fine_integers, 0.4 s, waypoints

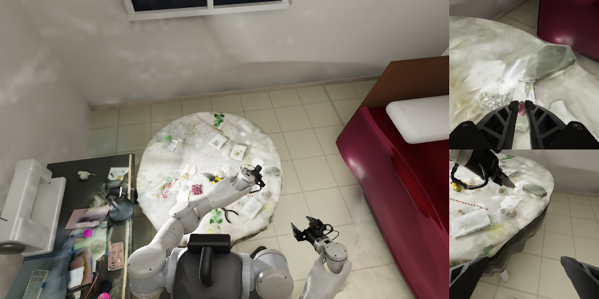R 252 -405 124, 74 32 -59, 39 -92 0, 82. L 541 -235 42, 53 -46 -71, -67 -74 -3, 8. Camera -83 -41 1305, 53 0 -85, 2 -100 1
25224,-40453,12407,-25978,-5247,-13164,8240,54095,-23545,4169,25062,-9862,10446,776

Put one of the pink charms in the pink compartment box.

25224,-40453,12407,-25978,-5247,-13164,8240,56680,-9559,4730,24312,-13464,10988,252
